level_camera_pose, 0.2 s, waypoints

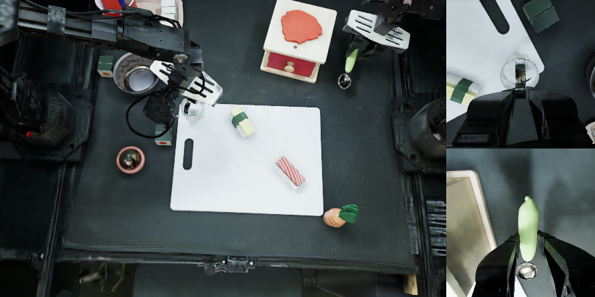R 326 792 477, -19 98 5, 93 19 -31, 20. L -76 733 335, -3 100 1, -85 -3 53, 8. Camera 845, -1 96 28, 100 1 0
R582698369481598505593519469020 L481683334497600501415497553008

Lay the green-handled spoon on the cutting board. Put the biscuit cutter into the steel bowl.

R581697371481598506593520468000 L482681334499600501415499553000
